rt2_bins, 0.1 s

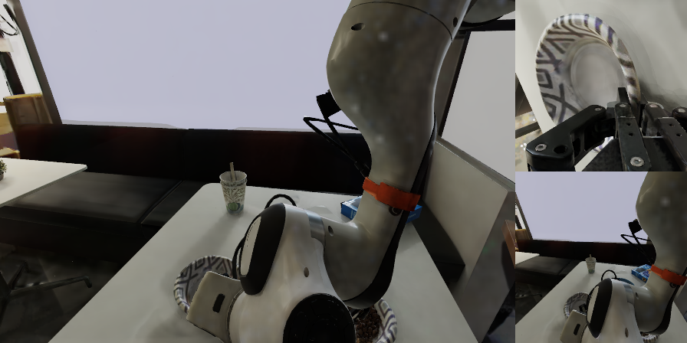R 585 293 20, 66 -29 -69, -63 28 -73, 10. Camera 320 531 466, 53 -75 -39, -82 -57 -2

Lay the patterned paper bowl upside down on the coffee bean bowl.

0 128 128 129 124 120 128 226
